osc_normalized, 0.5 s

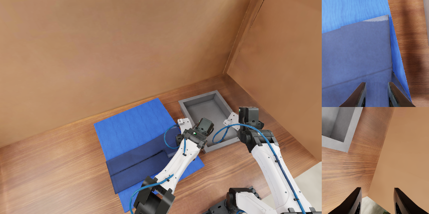R 221 -447 239, 26 -73 -63, 31 -56 77, 33. L 336 -164 141, 55 -2 -84, -13 -99 -6, 23. Camera 30 85 905, 55 -25 -80, -41 -91 0

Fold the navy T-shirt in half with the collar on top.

[-0.010, -0.069, 0.011, 0.006, 0.002, -0.062, 0.27, 0.022, -0.077, -0.031, -0.006, -0.015, 0.089, 0.52]
